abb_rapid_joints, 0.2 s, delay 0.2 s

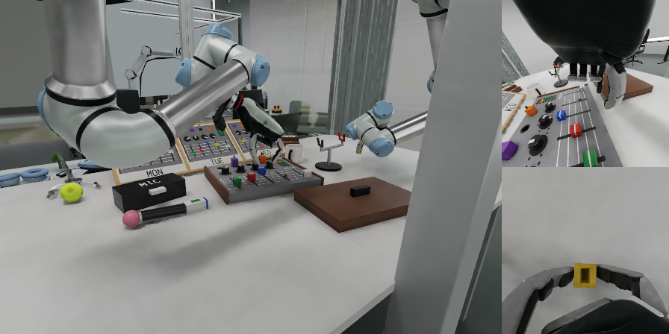R joints 32 -88 102 -283 -58 -3, 448 -691 45, 34 14 -93, 36 -93 0, 23, tips 26 109 203, 29 145 204, 11 102 144, -14 105 142, -31 108 141. L joints -34 -139 -109 44 139 143, 325 27 140, 0 0 -100, -20 -98 0, 45, tips -31 93 213, -33 151 214, -14 98 148, 10 103 143, 26 109 141. Camera -361 557 398, 78 -54 -31, -57 -82 0
T_ROB_R: MoveAbsJ [31.6,-87.9,101.8,-282.6,-57.5,-3.3], vmax, fine, tool0;
T_ROB_R: g_MoveTo 22.7;
T_ROB_R: Set_thumb [25.5,108.9,203.3];
T_ROB_R: Set_index [29.2,145.1,204.4];
T_ROB_R: Set_middle [10.9,102.4,144.3];
T_ROB_R: Set_ring [-14.0,104.6,142.2];
T_ROB_R: Set_little [-31.4,107.8,141.3];
T_ROB_L: MoveAbsJ [-33.7,-138.9,-109.0,44.3,139.3,143.1], vmax, fine, tool0;
T_ROB_L: g_MoveTo 45.1;
T_ROB_L: Set_thumb [-30.7,93.0,213.4];
T_ROB_L: Set_index [-33.4,150.6,214.4];
T_ROB_L: Set_middle [-14.4,97.7,148.0];
T_ROB_L: Set_ring [9.8,103.3,143.4];
T_ROB_L: Set_little [26.5,108.5,140.6];

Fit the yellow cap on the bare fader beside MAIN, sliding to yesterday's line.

T_ROB_R: MoveAbsJ [32.0,-85.7,105.4,-286.1,-56.7,-6.1], vmax, fine, tool0;
T_ROB_R: g_MoveTo 0.0;
T_ROB_R: Set_index [29.2,145.0,204.4];
T_ROB_R: Set_middle [10.9,102.3,144.2];
T_ROB_L: g_MoveTo 51.4;
T_ROB_L: Set_thumb [-30.5,93.7,213.1];
T_ROB_L: Set_index [-33.3,150.3,214.3];
